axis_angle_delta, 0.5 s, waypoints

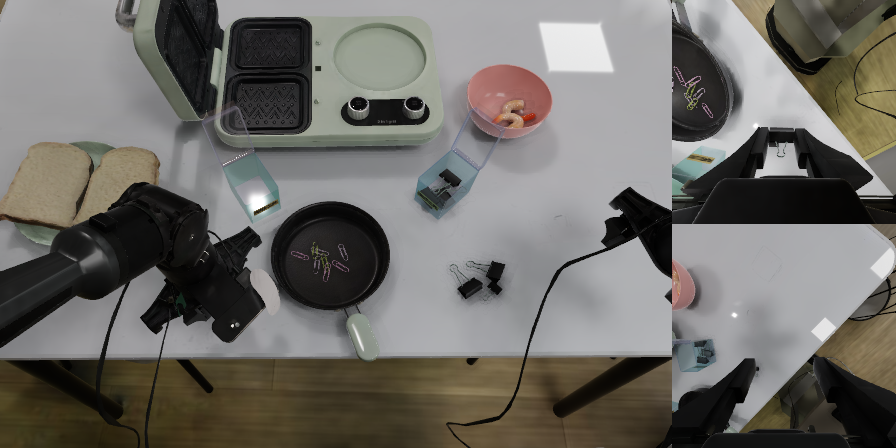R 248 -338 144, 22 -7 -97, -77 -63 -13, 70. L 244 158 57, 4 -2 -100, -71 71 -4, 29. Camera 17 10 680, 47 0 -88, -1 -100 0

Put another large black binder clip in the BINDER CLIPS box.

right position: 0.0 0.0 0.0; gripper: 7.0
left position: 7.1 -12.3 5.0; rotation: -0.34 -0.17 0.93 36.7; gripper: 1.9
